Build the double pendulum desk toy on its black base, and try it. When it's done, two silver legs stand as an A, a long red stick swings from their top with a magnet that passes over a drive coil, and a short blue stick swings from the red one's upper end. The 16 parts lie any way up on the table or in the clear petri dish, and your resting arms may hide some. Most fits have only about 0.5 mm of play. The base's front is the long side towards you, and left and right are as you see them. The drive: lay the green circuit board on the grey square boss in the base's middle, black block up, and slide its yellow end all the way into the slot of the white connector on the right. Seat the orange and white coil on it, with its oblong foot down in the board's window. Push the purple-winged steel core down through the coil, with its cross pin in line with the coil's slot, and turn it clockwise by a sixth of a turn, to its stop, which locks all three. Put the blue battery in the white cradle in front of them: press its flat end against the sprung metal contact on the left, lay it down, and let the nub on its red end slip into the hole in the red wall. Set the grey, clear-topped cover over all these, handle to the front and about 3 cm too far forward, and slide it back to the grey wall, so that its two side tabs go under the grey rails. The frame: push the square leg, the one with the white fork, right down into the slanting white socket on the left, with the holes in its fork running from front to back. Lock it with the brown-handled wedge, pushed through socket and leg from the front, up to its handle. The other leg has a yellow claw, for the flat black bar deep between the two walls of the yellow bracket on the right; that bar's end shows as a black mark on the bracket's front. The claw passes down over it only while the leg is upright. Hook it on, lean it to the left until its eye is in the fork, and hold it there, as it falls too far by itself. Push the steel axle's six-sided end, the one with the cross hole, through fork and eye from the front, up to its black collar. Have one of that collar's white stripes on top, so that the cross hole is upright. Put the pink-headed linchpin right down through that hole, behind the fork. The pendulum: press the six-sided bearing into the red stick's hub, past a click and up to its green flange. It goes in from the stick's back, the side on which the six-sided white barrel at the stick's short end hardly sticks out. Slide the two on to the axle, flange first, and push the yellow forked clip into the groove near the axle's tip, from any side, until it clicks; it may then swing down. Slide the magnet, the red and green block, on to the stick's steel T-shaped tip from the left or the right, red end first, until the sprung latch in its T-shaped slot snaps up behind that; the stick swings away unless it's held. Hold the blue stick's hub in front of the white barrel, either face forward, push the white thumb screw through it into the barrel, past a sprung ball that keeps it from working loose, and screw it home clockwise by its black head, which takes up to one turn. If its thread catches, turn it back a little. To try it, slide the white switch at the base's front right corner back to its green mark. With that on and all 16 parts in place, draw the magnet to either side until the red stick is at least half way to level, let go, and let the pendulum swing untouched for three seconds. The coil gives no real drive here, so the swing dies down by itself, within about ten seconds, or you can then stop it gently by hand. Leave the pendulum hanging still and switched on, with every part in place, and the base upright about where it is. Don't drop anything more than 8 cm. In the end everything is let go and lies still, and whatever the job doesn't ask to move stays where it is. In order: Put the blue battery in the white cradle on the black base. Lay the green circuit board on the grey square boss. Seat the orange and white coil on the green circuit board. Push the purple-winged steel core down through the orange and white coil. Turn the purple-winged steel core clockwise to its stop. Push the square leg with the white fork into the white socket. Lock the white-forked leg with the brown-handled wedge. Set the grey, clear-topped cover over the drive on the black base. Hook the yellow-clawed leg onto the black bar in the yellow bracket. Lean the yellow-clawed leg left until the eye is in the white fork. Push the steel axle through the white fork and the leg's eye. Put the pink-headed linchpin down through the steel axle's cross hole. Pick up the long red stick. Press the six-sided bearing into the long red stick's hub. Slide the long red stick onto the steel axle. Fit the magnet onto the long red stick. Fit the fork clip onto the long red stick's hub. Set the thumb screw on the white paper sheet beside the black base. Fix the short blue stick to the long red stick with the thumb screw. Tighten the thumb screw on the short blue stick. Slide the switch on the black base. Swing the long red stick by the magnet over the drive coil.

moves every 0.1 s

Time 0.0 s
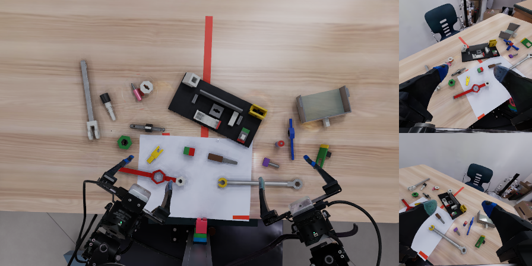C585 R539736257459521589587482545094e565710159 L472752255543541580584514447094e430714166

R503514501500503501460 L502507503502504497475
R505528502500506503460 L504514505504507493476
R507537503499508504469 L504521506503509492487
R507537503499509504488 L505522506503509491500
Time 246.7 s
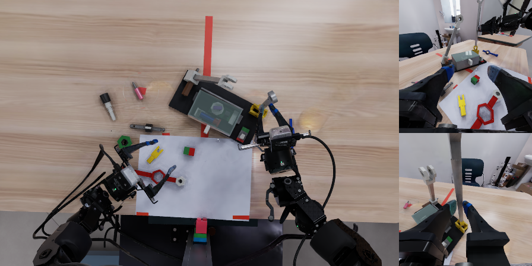C585 R535762293480517596598500520012e574725206 L478774264581501559559501419069e427729205

hold
R499500499
R499501499499500501490
R499502499
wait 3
R499504499
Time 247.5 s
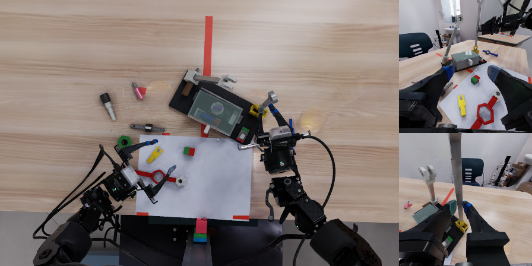C585 R534763293480517596598501520012e573725206 L478774264581501559559501419069e427729205

R500507499500501499490
R500506499
R501507500
R500508500501501499490
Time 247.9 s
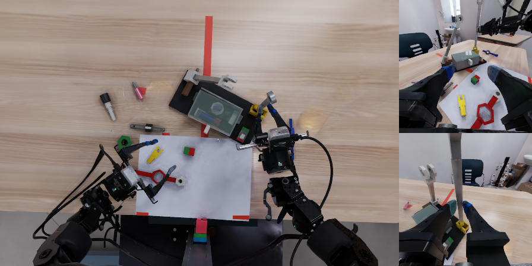C585 R534763293481515597598501519012e572726207 L478774264581501559559501419069e427729205

R501509499
R502512499
R502515498497500499490
R502516498496500499490
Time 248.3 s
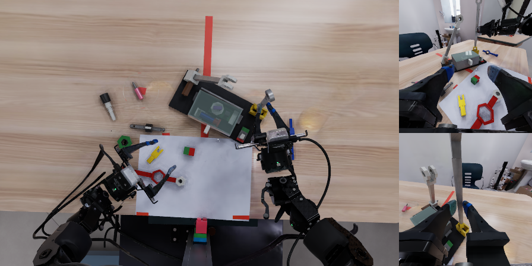C585 R533763294481510598598500519012e570728207 L478774264581501559559501419069e427729205

R500500500500500500490
R500500500
hold
R501503499
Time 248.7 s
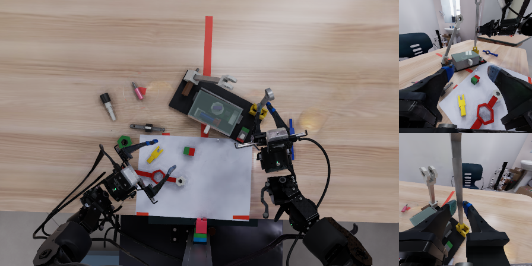C585 R533763294481510598598500519012e570728207 L478774264581501559559501419069e427729205

R501503499
R502499499
R503496498497500499490
R503495497496500499490
R503494498496500499490
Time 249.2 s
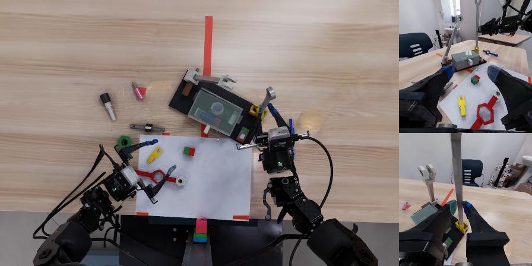C585 R534763293481516597598501519012e572726206 L478774264581501559559501419069e427729205

R501495499
R500496500
hold
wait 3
R501499500503502500490
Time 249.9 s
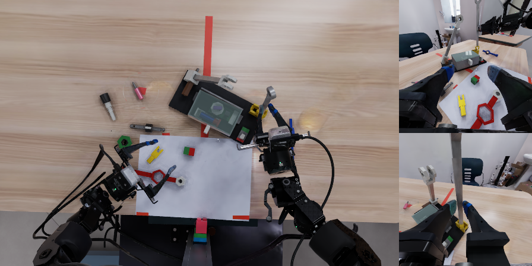C585 R534762293481518597598501519012e573725206 L478774264581501559559501419069e427729205

R501499500505503501490
R500502499504502501490
R501501500505503500490
R501500501506503500490
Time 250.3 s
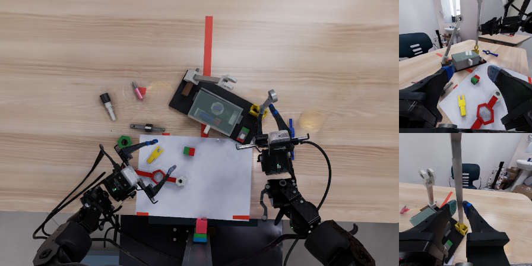C585 R535762293485509598599501515012e571727206 L478774264581501559559501419069e427729205

R501501500505503501490
R502502500502502501490
hold
hold
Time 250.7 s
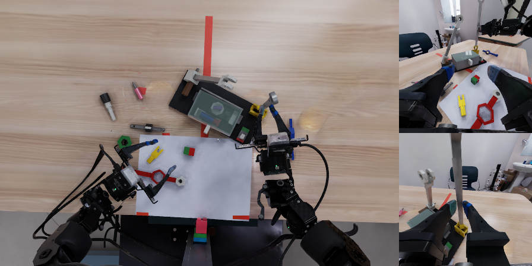C585 R535762293487506599599501513012e569729206 L478774264581501559559501419069e427729205

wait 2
R499500500500502500490
R500500499500504500490
R500501499500505500490
R500501500500506500490
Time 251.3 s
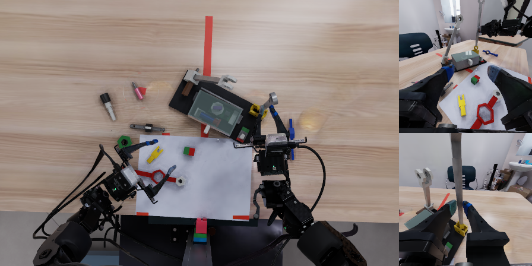C585 R535763293492507599600501508012e568730205 L478774264581501559559501419069e427729205

R500500500500506500490
R500500500499506500490
R500500500499503500490
Re496503496
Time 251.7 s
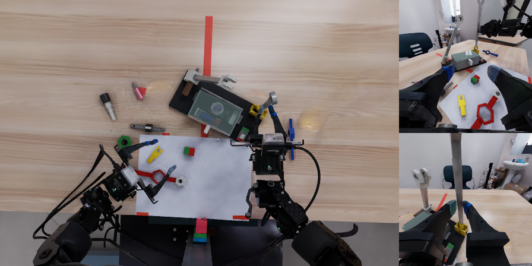C585 R535763293498507600600501502012e566731205 L478774264581501559559501419069e427729205

Re497502496
hold
hold
hold
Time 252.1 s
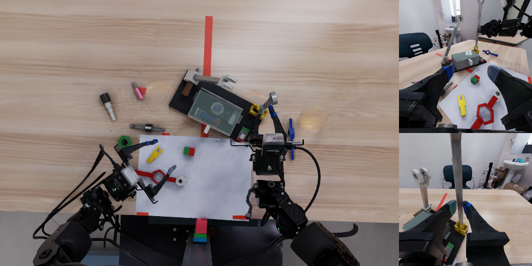C585 R535763293498508600600501502012e565731204 L478774264581501559559501419069e427729205

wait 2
R500498500501500500490
R499496500502500500490
R499497500
hold
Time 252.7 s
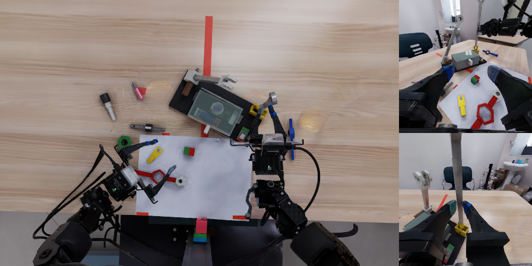C585 R535762293498506600600501502012e565731204 L478774264581501559559501419069e427729205

hold
hold
R501500500
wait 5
R500502500499500499490
R499504501499499499490
R499507501
R499508501
